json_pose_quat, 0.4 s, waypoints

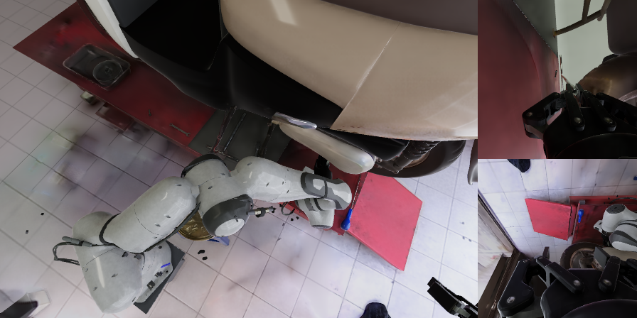R 352 -394 729, 48 0 -88, 2 100 1, 89. L 730 -51 412, 94 31 -16, 19 -7 98, 15. Camera 179 47 1296, 34 20 -92, 52 -86 0
{"right": {"position": [0.352, -0.394, 0.729], "rotation": [0.248, 0.011, 0.969, 0.001], "gripper": 0.089}, "left": {"position": [0.730, -0.051, 0.412], "rotation": [0.345, 0.486, 0.587, 0.548], "gripper": 0.015}}

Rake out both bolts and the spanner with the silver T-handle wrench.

{"left": {"position": [0.679, -0.056, 0.401], "rotation": [0.331, 0.505, 0.602, 0.523], "gripper": 0.000}}
